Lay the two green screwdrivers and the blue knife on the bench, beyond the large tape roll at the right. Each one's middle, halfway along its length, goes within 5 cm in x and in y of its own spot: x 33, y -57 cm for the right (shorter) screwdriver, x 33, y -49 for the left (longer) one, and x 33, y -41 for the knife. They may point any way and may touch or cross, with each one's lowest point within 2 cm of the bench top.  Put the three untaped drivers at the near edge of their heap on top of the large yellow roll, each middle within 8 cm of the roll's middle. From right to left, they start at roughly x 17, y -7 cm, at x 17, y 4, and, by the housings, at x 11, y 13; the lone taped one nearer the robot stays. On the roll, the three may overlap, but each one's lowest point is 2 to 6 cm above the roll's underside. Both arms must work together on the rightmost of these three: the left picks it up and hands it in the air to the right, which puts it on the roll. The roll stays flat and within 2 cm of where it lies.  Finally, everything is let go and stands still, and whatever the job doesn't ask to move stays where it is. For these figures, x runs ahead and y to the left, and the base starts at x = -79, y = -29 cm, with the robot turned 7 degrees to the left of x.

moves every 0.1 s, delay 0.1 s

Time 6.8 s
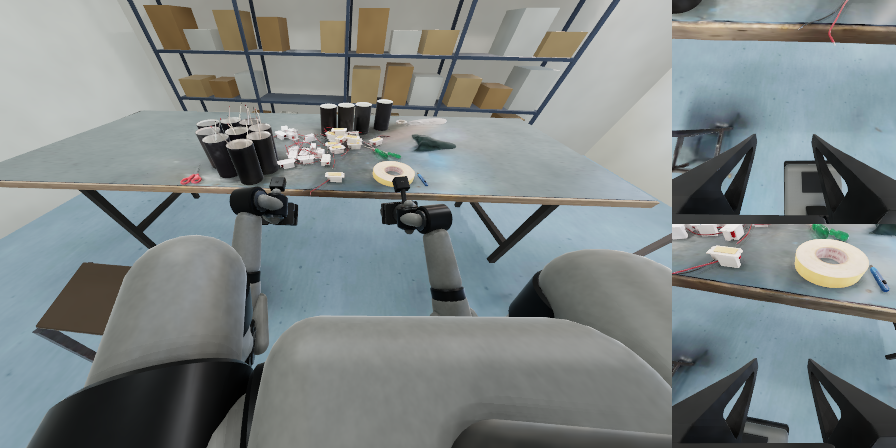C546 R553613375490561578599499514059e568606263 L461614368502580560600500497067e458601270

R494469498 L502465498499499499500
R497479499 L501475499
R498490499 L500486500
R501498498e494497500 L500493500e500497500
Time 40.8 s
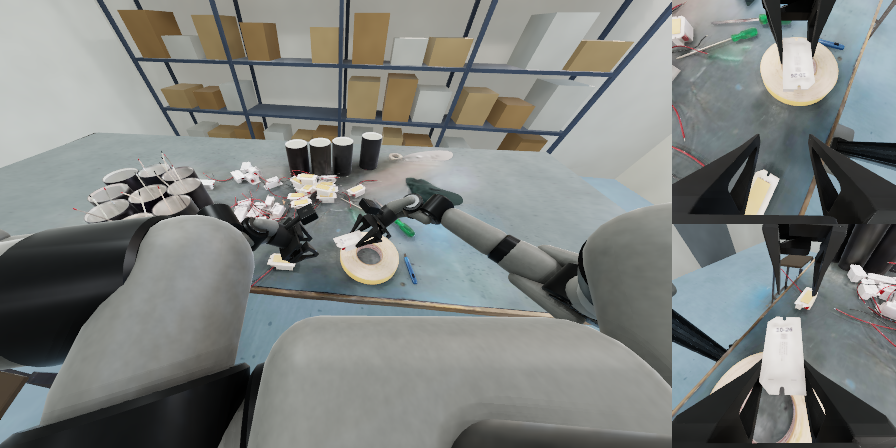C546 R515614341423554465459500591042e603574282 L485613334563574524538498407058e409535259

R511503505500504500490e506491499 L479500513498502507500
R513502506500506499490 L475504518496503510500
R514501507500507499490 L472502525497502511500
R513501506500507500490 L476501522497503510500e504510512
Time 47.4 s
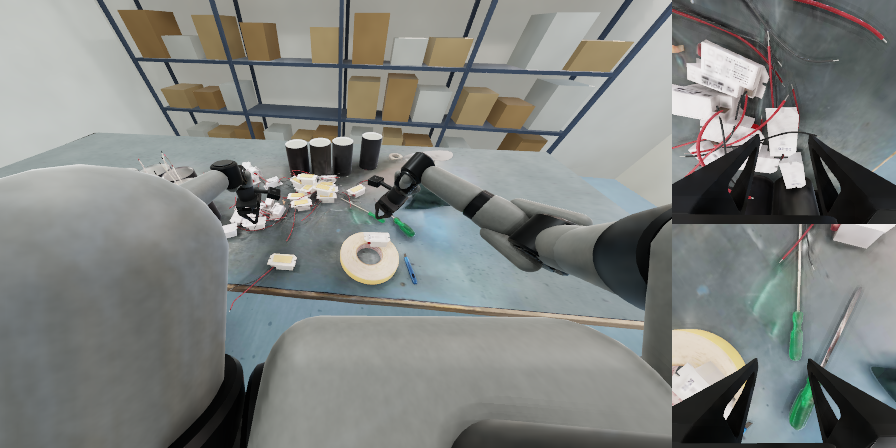C546 R545624382476595521567501574059e589562299 L427626378500600499519499402058e428552289

R495503508
R497504506
R497504505
R497503505
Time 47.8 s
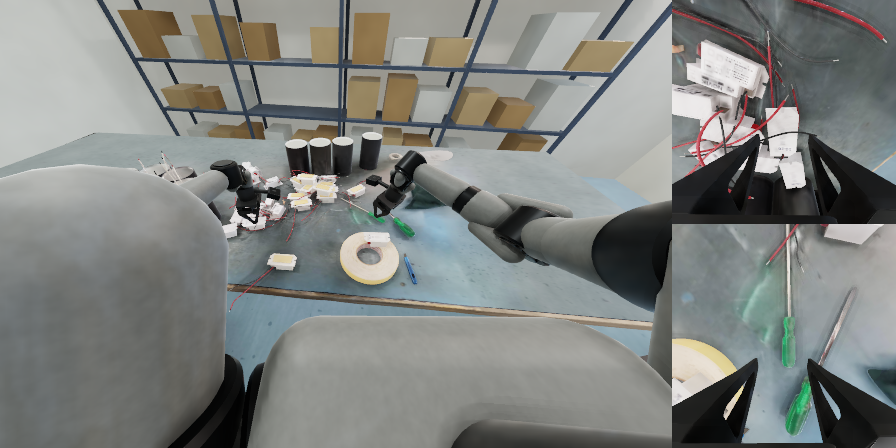C546 R545626386479596520570501572059e584561302 L427626378500600499519499402058e428552289

R496504505
R497504505
R497502503
R497499501
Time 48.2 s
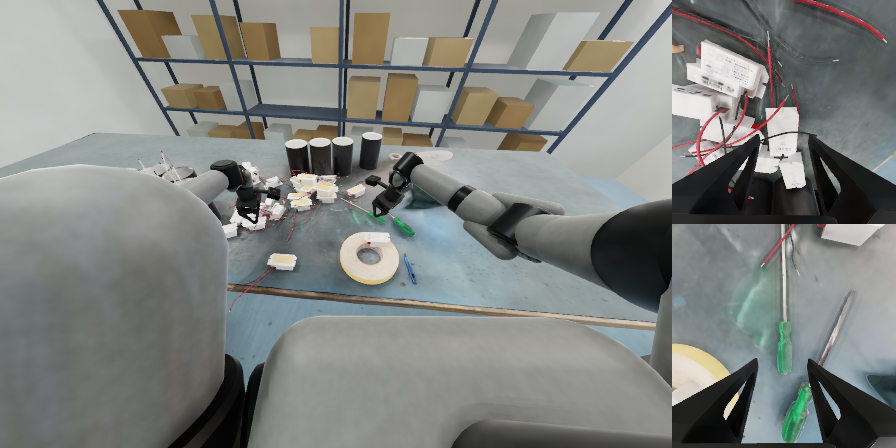C546 R545628388478596520569501572059e582560303 L427626378500600499519499402059e428552289

R498498500
R498499499
R498500499
R498500499
R498500499
hold
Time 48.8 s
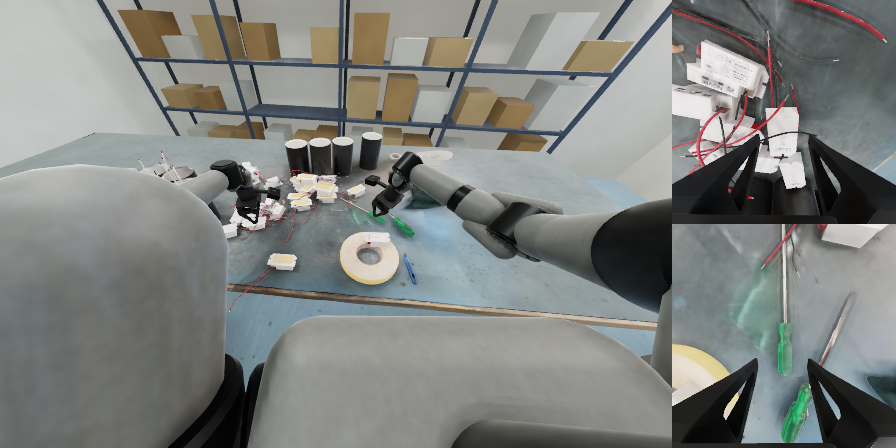C546 R545628388478596520569501572059e582560303 L427626378500600499519499402059e428552289

hold
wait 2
R500501501500500500485 L501502500499500500495
R500504502500501500485 L502504500499500500495
R500507502500501500492 L503505501
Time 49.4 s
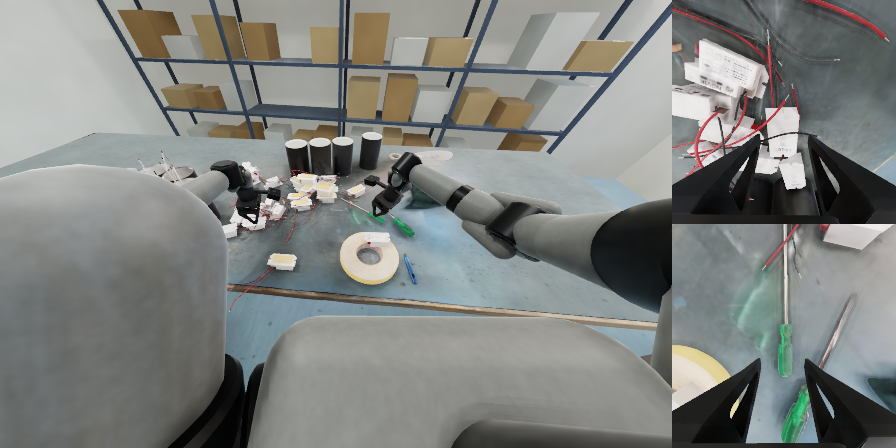C546 R544628388478596520569501573047e581560304 L427627378500600499519499402056e428553290

R500507502 L503505501
R500506502 L502504501
R501508501500502500500 L502504501
R501508501 L501506500
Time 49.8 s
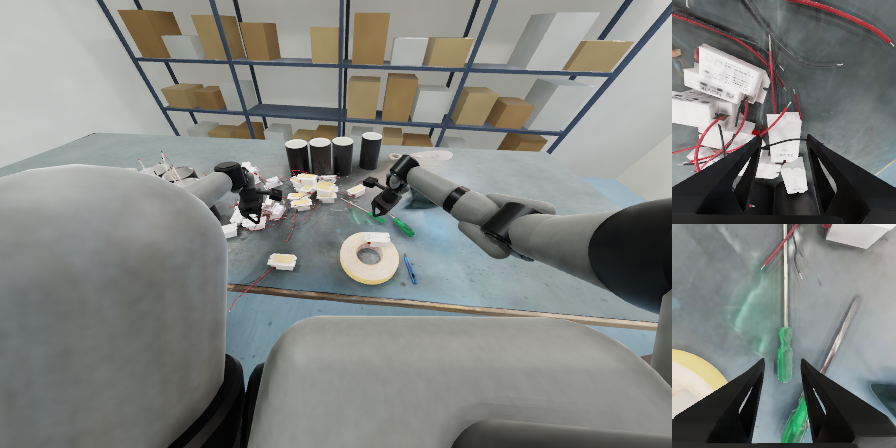C546 R543630389479596520568500573043e580561304 L428628379500600499519499402054e429554291

R501507501 L501508499
R503507502 L501508499
R503506502 L501507499
R502506501 L500507499
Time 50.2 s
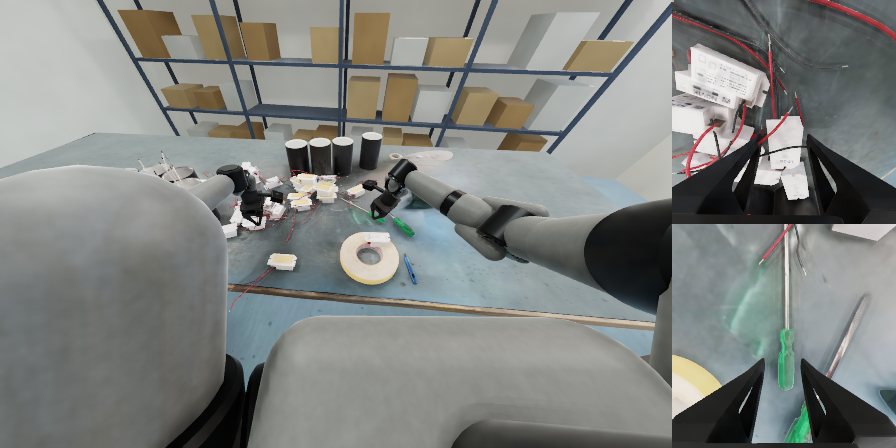C546 R543634389479596520569501573043e578562304 L428631379499600499519499402054e430555291

R502506501 L500507499e502498502
R502507502 L500508499e502498502
R503508501 L502508497
R503506501 L503505499
